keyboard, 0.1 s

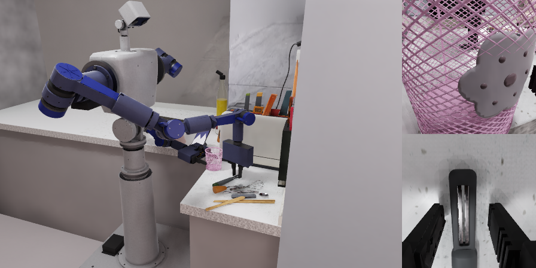R 165 651 1246, 2 100 -2, 67 -3 -74, 28. L 44 633 1362, 76 8 -64, -64 -1 -77, 82. Camera 670, 0 34 94, 100 0 0

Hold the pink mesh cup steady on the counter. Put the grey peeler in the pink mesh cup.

R> f3 s1 x1 L> d3 s3
